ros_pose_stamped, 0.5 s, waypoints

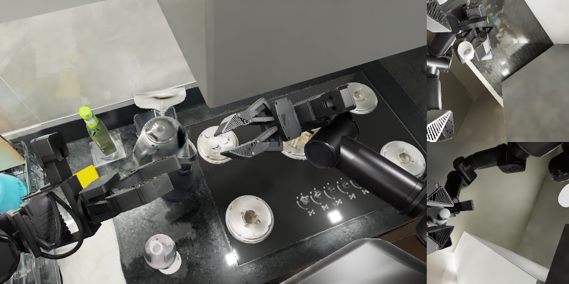R 366 -56 405, -20 91 36, 90 2 44, 28. L 346 28 409, -9 -97 23, -60 24 76, 103. Camera 143 56 861, 44 -17 -88, -37 -93 0
right_pose: {position: {x: 0.3660, y: -0.0559, z: 0.4051}, orientation: {x: -0.236, y: -0.513, z: -0.661, w: 0.494}}
right_gripper: {position: 0.0282}
left_pose: {position: {x: 0.3460, y: 0.0283, z: 0.4094}, orientation: {x: 0.576, y: -0.228, z: 0.223, w: 0.752}}
left_gripper: {position: 0.1028}

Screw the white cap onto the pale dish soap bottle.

right_pose: {position: {x: 0.3337, y: 0.0119, z: 0.3331}, orientation: {x: -0.385, y: -0.656, z: -0.463, w: 0.454}}
right_gripper: {position: 0.0000}
left_pose: {position: {x: 0.2937, y: 0.1407, z: 0.2824}, orientation: {x: 0.646, y: -0.312, z: 0.379, w: 0.584}}
